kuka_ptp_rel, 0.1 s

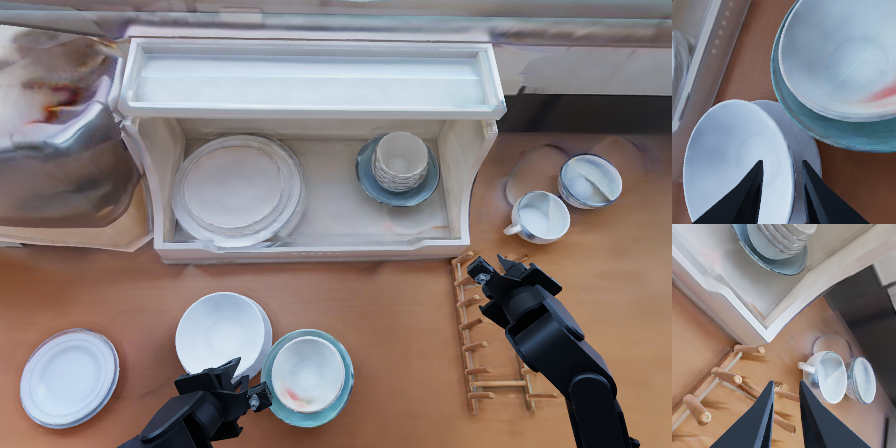R joints -14 21 10 -103 8 31 57, 490 -236 142, 79 -2 -61, 47 -62 63, 20. L joints 0 -38 -20 113 7 -35 -45, 351 185 75, 57 -34 -75, -82 -36 -45, 29. Camera 306 69 782, 38 -7 -92, -5 -100 5

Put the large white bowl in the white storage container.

R: GRIP(20.5)
L: PTP_REL {A1 0.00, A2 0.09, A3 -0.24, A4 -0.82, A5 -0.80, A6 0.07, A7 1.09}
L: GRIP(29.9)
